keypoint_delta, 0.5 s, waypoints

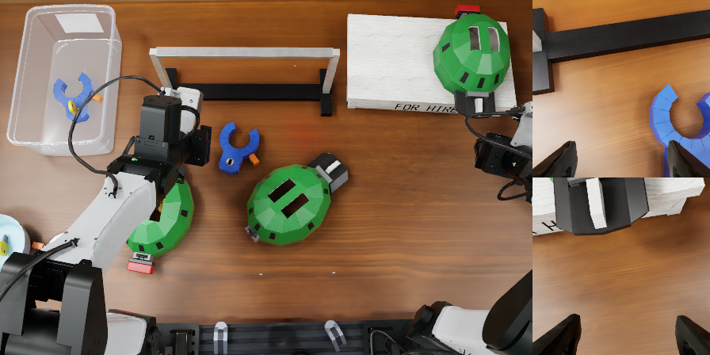R 435 791 318, 3 81 59, 98 11 -19, 59. L -137 797 353, 17 75 63, 98 -6 -19, 56. Camera 894, 0 95 31, 100 0 0

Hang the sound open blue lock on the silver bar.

R500500500495500501504501499 L559544463517487503513481523
